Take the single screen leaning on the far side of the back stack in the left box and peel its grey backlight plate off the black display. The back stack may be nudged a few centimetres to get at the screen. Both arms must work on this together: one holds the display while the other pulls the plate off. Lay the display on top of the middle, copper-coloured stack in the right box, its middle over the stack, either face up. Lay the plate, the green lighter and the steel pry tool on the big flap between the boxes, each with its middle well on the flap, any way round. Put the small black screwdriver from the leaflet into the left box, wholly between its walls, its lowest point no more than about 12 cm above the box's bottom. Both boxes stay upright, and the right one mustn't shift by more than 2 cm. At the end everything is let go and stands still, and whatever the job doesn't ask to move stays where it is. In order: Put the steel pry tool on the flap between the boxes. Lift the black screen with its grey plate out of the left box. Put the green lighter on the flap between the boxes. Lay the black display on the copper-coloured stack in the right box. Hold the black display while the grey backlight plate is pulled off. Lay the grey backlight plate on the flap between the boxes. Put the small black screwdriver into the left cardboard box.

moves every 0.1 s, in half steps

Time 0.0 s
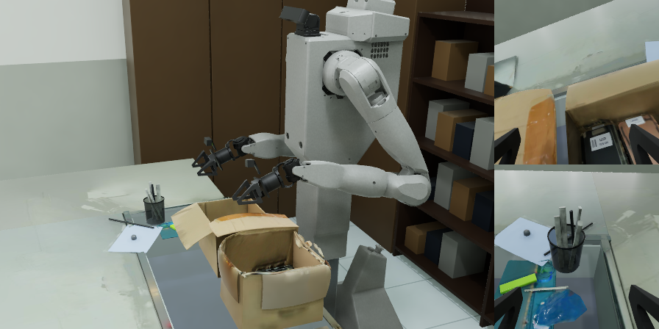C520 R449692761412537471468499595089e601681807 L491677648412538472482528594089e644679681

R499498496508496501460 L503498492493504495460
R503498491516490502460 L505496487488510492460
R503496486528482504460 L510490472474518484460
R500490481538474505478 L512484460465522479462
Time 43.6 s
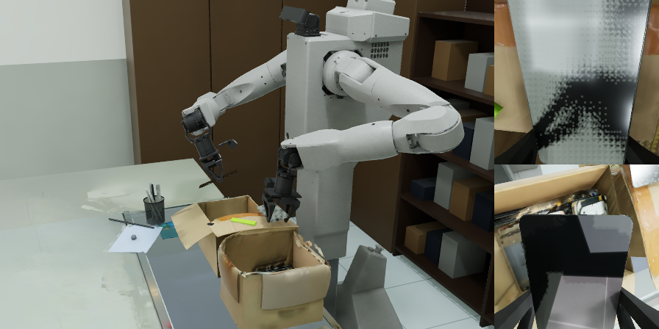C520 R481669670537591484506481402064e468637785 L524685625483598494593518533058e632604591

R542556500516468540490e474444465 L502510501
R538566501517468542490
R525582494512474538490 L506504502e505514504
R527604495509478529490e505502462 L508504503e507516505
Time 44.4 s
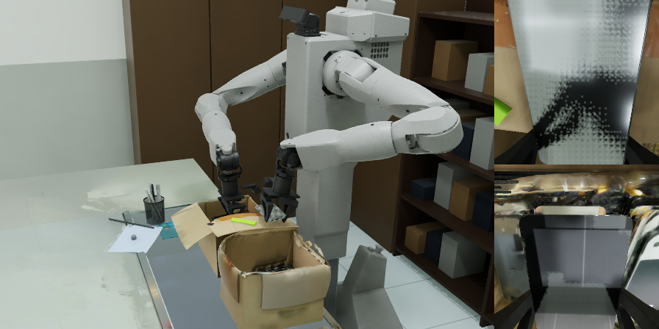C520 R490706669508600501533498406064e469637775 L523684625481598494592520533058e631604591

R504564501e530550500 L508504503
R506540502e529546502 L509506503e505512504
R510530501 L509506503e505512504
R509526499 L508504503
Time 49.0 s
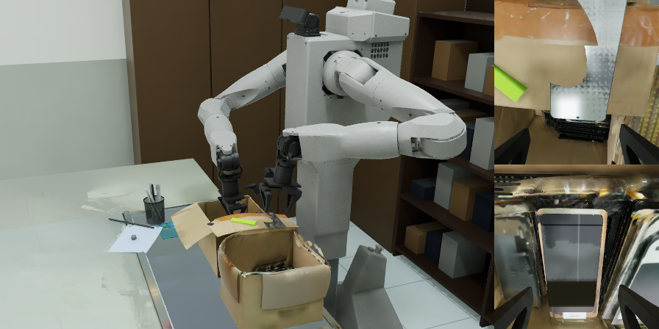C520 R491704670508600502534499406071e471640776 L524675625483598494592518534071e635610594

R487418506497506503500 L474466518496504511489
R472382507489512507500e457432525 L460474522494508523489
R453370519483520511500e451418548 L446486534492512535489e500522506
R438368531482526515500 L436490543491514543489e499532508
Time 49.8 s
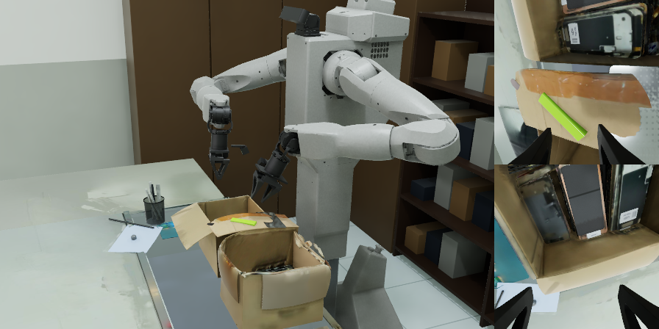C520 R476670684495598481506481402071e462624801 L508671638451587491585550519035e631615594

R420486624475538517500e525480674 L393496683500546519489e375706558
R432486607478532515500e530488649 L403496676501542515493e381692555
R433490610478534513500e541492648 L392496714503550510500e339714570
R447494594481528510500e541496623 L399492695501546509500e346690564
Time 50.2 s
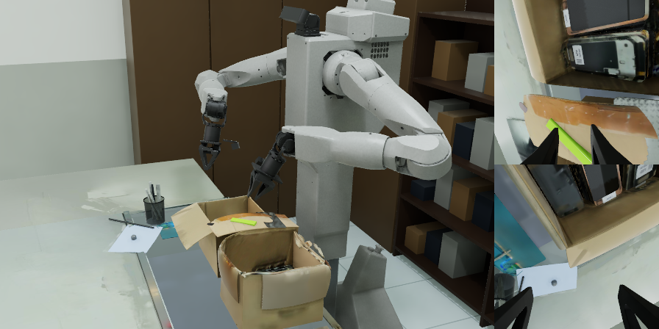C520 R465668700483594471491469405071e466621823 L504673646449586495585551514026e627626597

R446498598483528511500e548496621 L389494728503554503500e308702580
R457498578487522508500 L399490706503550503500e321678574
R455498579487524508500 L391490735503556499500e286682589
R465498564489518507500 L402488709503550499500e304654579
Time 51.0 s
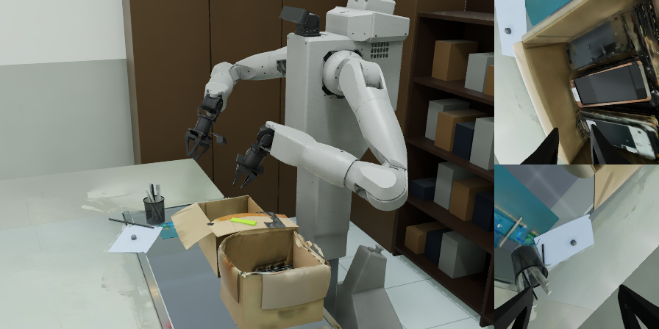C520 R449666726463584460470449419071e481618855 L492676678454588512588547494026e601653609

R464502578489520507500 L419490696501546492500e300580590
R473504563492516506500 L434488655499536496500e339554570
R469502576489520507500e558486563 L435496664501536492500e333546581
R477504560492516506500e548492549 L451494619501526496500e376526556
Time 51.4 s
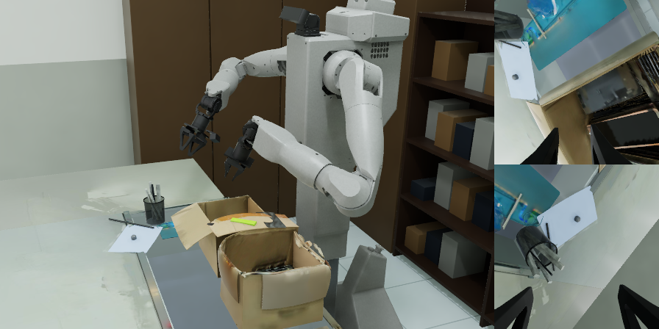C520 R442665738454578459464441428071e491614866 L484677701462590520588542479026e580662619

R472510579487518506500 L452506623501520492500e377522565
R480514567492514504500 L467504575499510496500
R470512589490520505500 L466512583500508494500
R475504563492516506500 L479512552499504496500
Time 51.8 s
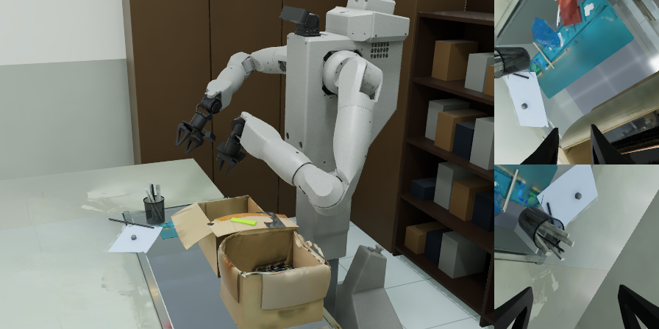C520 R436666752446573458458434438071e500610876 L478679717468592523588538471026e564665628

R470508583489520507500 L481532582498504489500e426500546
R483508560492514504500 L486520559498502493500e441488522
R474512586492518506500 L475524576496502492500
R460512613486524510500 L472538596493498489500
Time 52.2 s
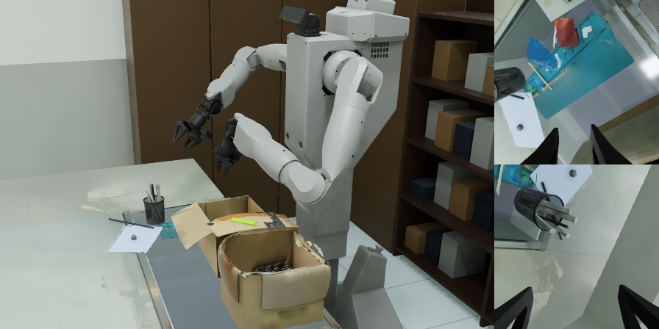C520 R432667764438566457456426450071e509603883 L476685729474594521590532469026e553665636

R453518638483530511500 L475562625491496484500
R451522655487532508500 L486568648492496482500e413512620
R455520645484530509500 L486574648490492481500e419508626
R457516631484528509500 L480576646487490483500e426504637
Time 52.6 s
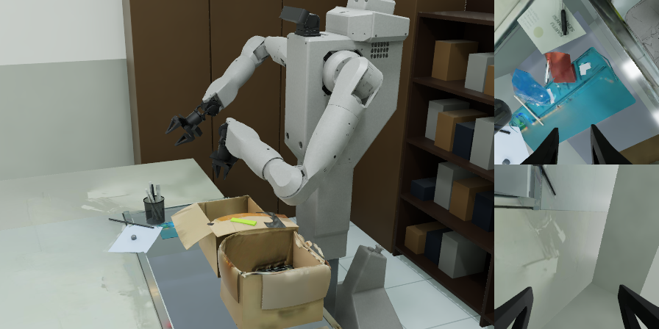C520 R421669793424555465453417470071e521592890 L475698751485598515593519470026e541668654

R461516626484526509500 L476576646489490483500e436506651
R472512592487520506500 L481584642487490483500e448506651
R480510567492514504500 L487594638487492483500e460504655
R491506531497506503500 L492608605486494485500e483510632
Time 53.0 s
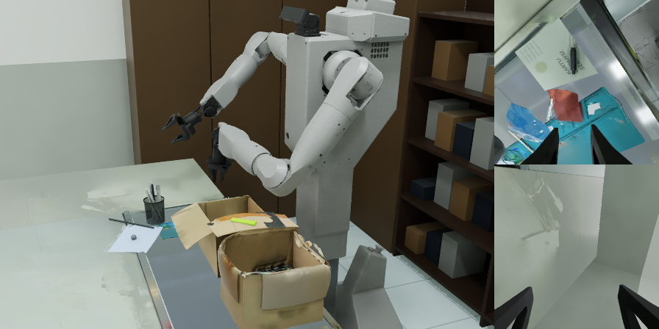C520 R415671811417549473454413483071e525588892 L471711770493599508596509474026e533668674

R498500506 L495620573485496488500e501514611
R502502494 L503606539488498492500e512516574
R502502494 L512580515492500493500
R502502494 L504540499
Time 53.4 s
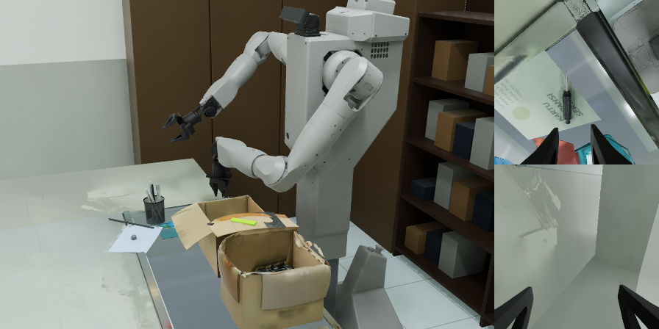C520 R414671812417549473454413484071e525588892 L472730777499600500597501475026e534671688

R502502494 L496510501
R502502494 L497498503
R502502494 L498496506
R501500496
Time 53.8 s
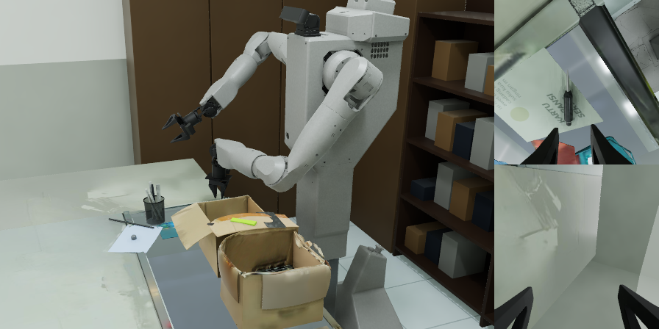C520 R414671812417549473454413484071e525588892 L472731777499600500597501475026e534671688

Re494492498
hold
R506506500
R506508500
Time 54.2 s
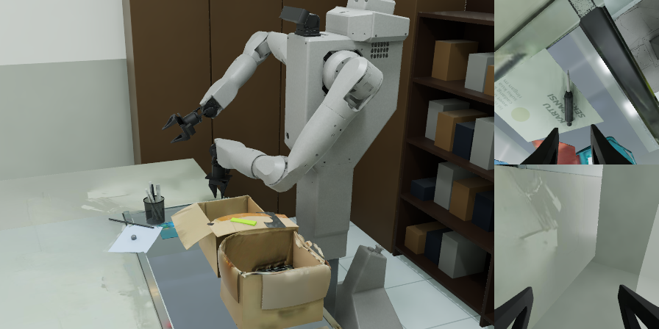C520 R415672811417549472454413483071e525588892 L471731777499600500597501475026e534671689

hold
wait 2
L495518509500502500494
L491534518500504500494
L494542517500502500495
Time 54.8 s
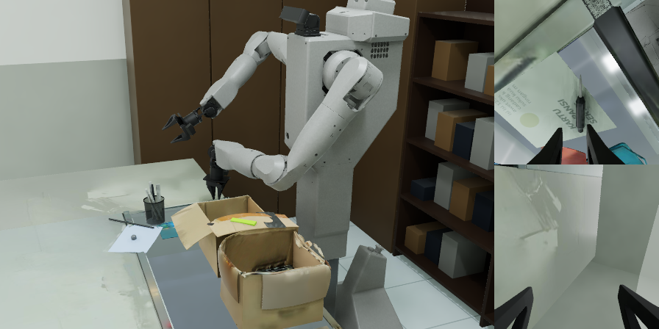C520 R415672811417549472454413483071e525588892 L469734778496600500596503473019e534671691

L504544512
L508534507
L506522502
L504512501
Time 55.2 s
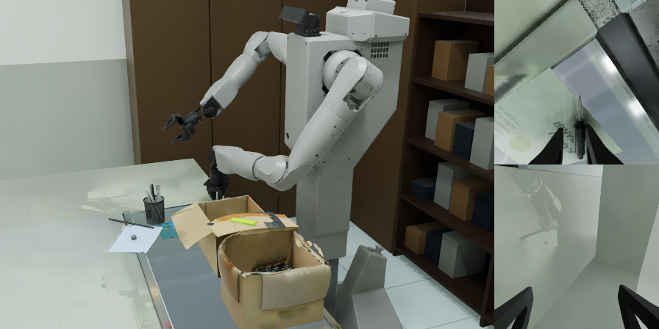C520 R415672811417549472454413483071e525588892 L469740779497600500596503473018e536672694

L503510503
L504508501
L504504501
L504502501
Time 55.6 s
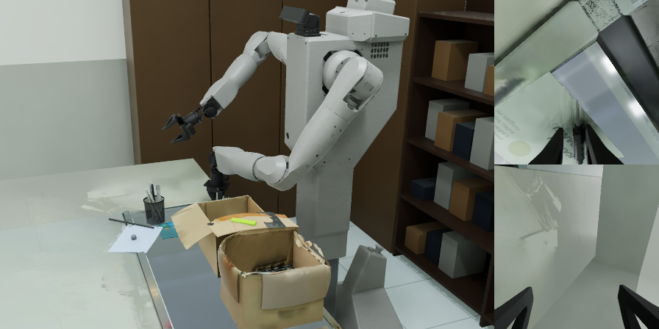C520 R415672811417549472454413483071e525588892 L469740779497600500596503473018e536672694

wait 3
L502502501501500498494
L503502499501500498494
L502500501500500500491
L500500500500500500493
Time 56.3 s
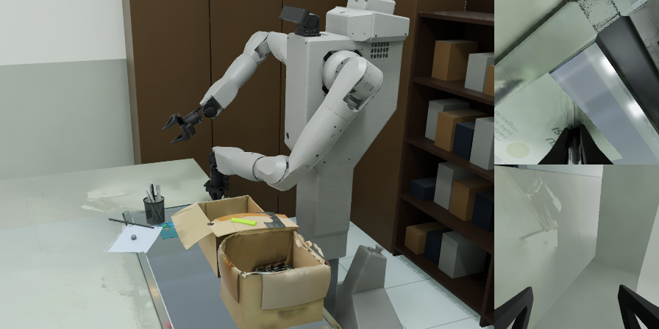C520 R415672811417549472454413483071e525588892 L469741779498600500596502473009e536672694

L500500500500500500495
L500500500500500500495
L502500501500500500495
L502500501500500500504
hold
L500490500
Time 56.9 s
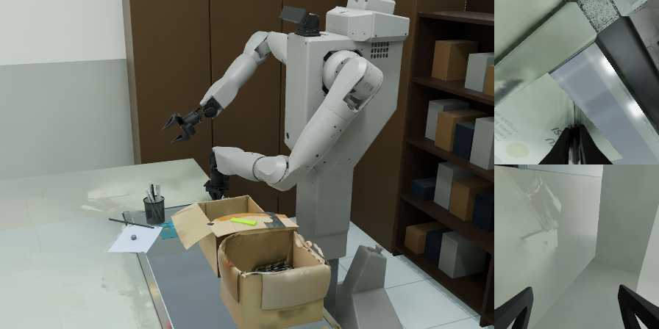C520 R415672811417549472454413483071e525588892 L469741779498600500596502473009e536672694

L500482500
L498476499
L500474500
L495484496
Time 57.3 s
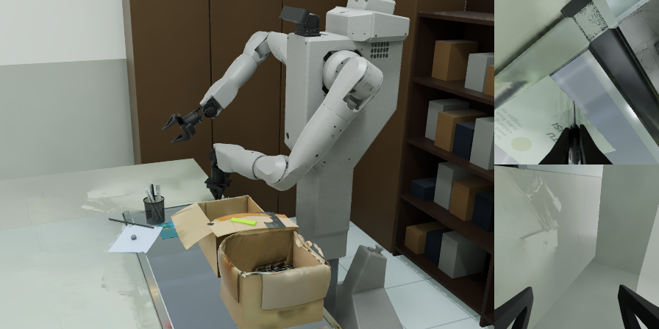C520 R415672811417549472454413483071e525588892 L470737781498600501596502473009e536672694

L496494494
L498498495
L498500495
L497498497
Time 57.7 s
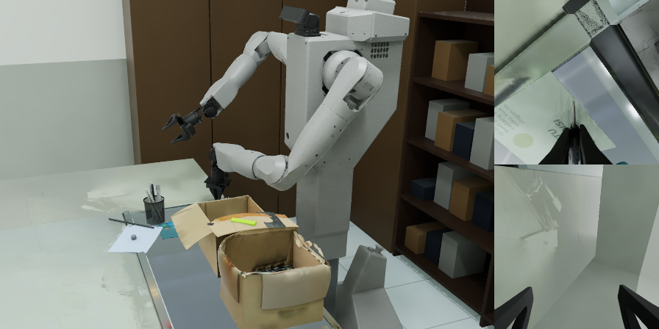C520 R415672811417549472454413483071e525588892 L470737780498600501596502473009e535671693

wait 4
L499476497
L499456497
L498416489505504510500
L495388479511506517500
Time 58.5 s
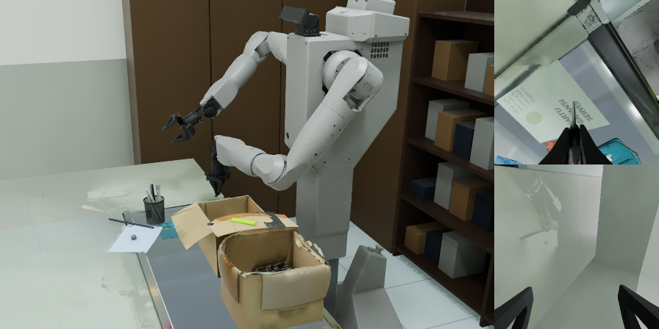C520 R415672811417549472454413483071e525588892 L471725780495600504596506472009e533670688

L499374466515508518500
L498372457514508520500
L500382434512506519500
L505390419513506517500
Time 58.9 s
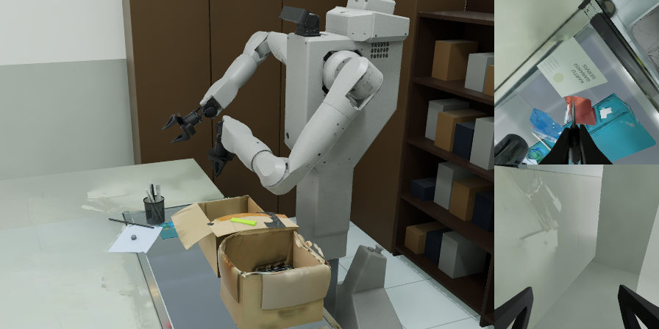C520 R415672811417549472454413483071e525588892 L471700772483597515592521468009e533667671

L507420390510504514500
L511442372509504512500
L515454361507504511500
L518456354507504511500e567480365
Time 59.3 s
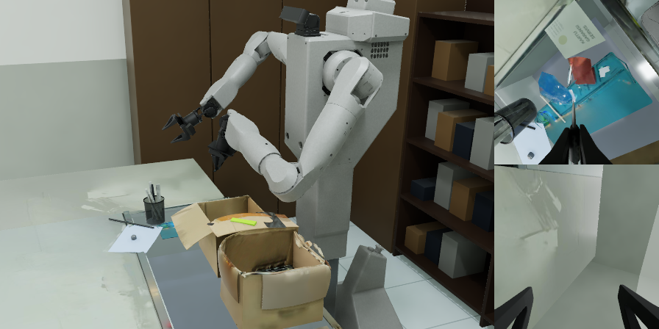C520 R415672811417549472454413483071e525588892 L472687751476595520590530467009e539665650

L523454347507502509500e577474360
L528454338506500508500e588466359
L531452329505496510500e602460356
L539454319503492510500e617452355
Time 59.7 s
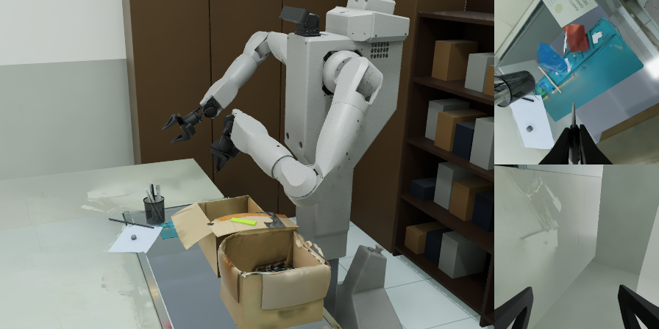C520 R415672811417549472454413483071e525588892 L475680729471593524588535469009e550660632

L548456311501484509500e629444357
L558458302497478508500e643436360
L567458295495472507500e657428363
L576460287494466506500e670418367
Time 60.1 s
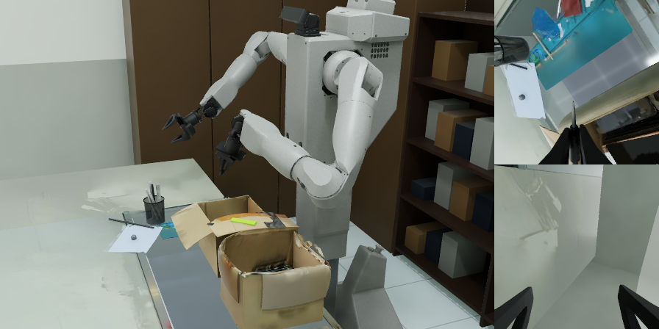C520 R415672811417549472454413483071e525588892 L480675708466592521589539476009e565654616

L582462281492460506500e683408374
L589462273490456505500e693396380
L594462266488452504500e704378386
L599460257486450504500e712358393
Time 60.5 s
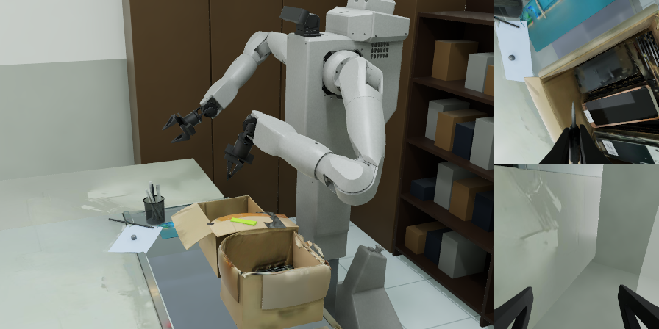C520 R415672811417549472454413483071e525588892 L486671686461591514591541489009e583646604

L606460251487448502500e719332398
L610460244487448502500e723300403
L615464237485448501500e723256410
L621466227485448499500e717196416
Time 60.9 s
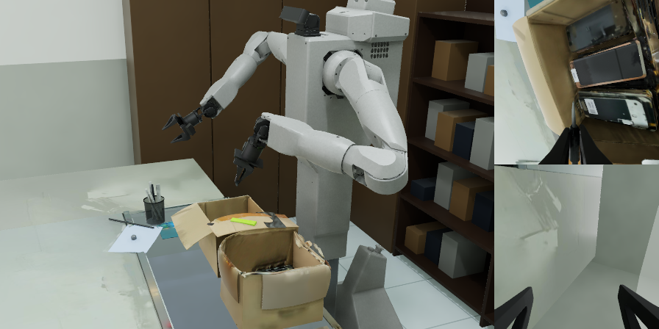C520 R415672811417549472454413483071e525588892 L494668665458591507591541503009e601633596

L627470214484450497500e701126425
L633472199485450495500e680070443
L637474181485452495500e663042465
L642476166486454493500e645034486
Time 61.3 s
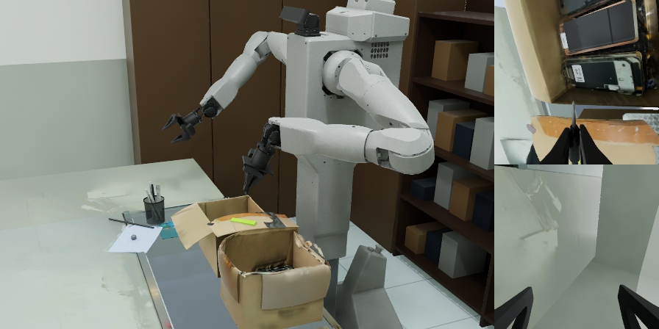C520 R415672811417549472454413483071e525588892 L501669649459591502591540511009e615616590

L630476194486458493500e620066496
L636478173486458491500e605070514
L639480146486456491500e593084531
L639498140487456489500e576126536
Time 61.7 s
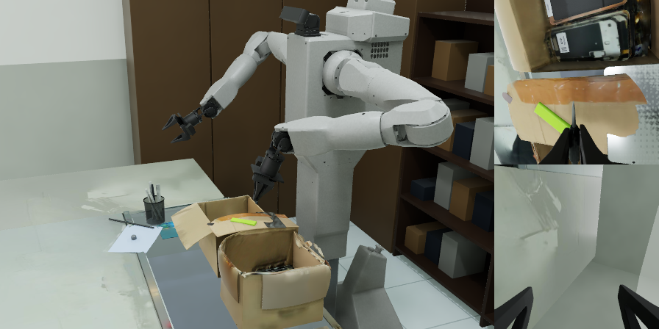C520 R415672811417549472454413483071e525588892 L509672635462593500592537515009e623597588

L642518132489454488500e561170539
L634552148491456484500e542242530
L624586169492458482500e527316520
L612620211494464481500e513400511
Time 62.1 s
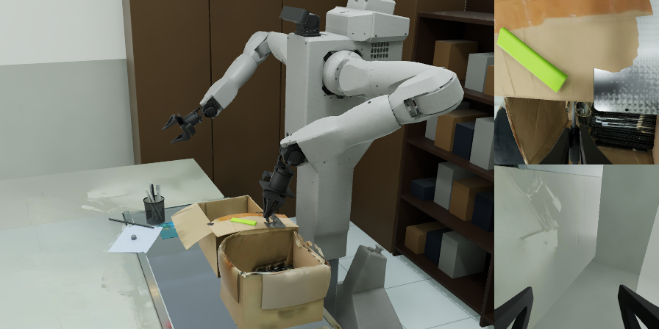C520 R415672811417549472454413483071e525588892 L517679610467594496591533523009e627579588

L591640269494470481500e502486501
L560642360496482482500
L522626474505496487500
L502584535511502493500
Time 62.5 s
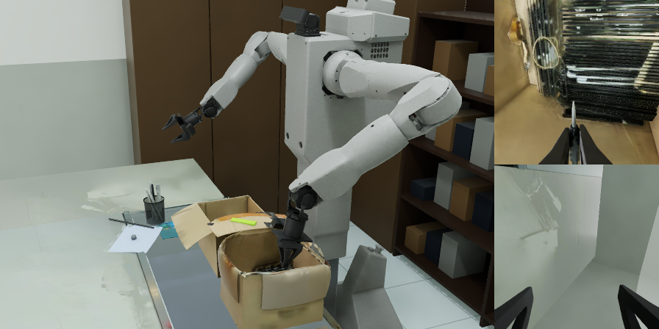C520 R415672811417549472454413483071e525588892 L527703586478597491591523533009e627585588

L498574518508500496500
L499544496
L497560490499500496500
L499546504
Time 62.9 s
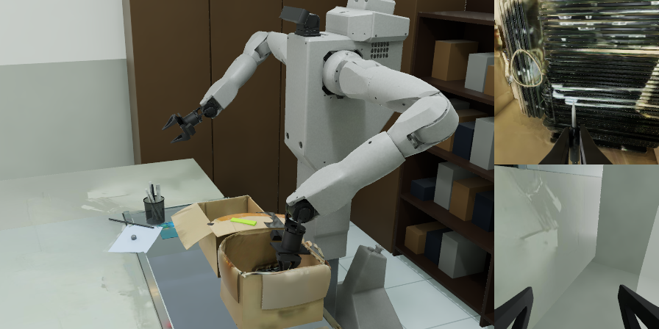C520 R415672811417549472454413483071e525588892 L527713586481598491592520533009e627597588

L497548508505500498500
L500546506
L502542501
L499534502
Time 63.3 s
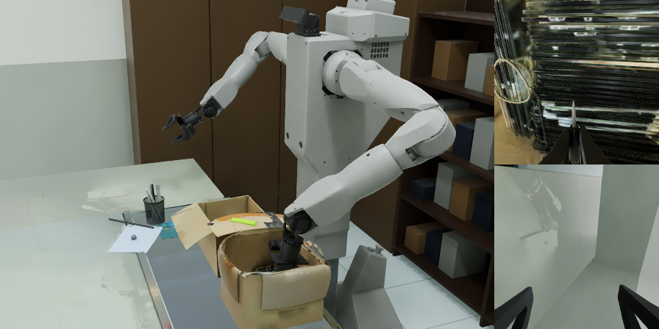C520 R415672811417549472454413483071e525588892 L527720586482598493592519534009e626605590

L501520504
L501508503
hold
hold
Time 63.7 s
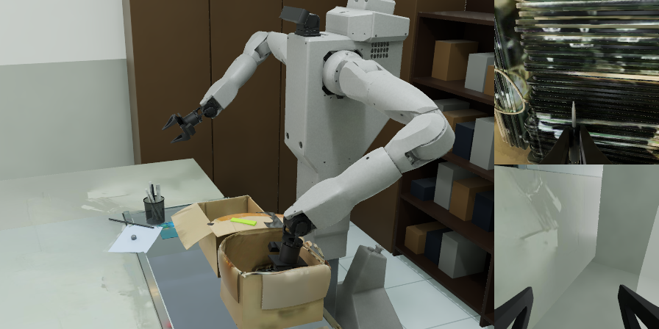C520 R415672811417549472454413483071e525588892 L526722587482598494592519534009e626607590

hold
L503502499499500497518
L503502499499500497518
L500502500500500500513
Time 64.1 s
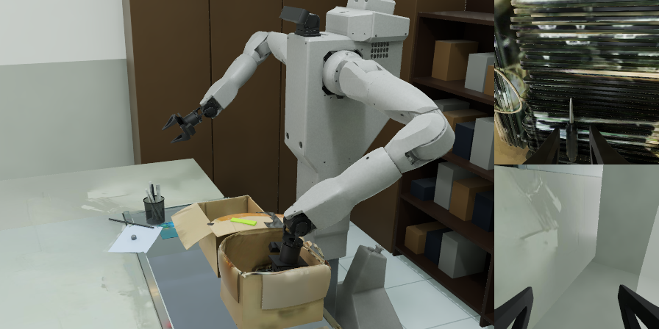C520 R415672811417549472454413483071e525588892 L527722587483598493593518533024e626607590

hold
hold
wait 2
L502482501
L502462501
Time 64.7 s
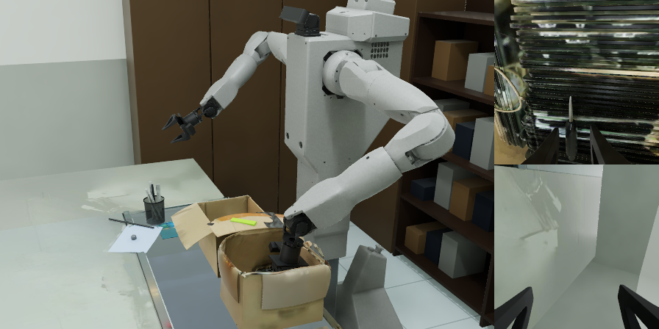C520 R415672811417549472454413483071e525588892 L527721587483598494593518533025e626605590

L499426497
L498402495496500505500
L494392492495500509500
L499418491495502507500
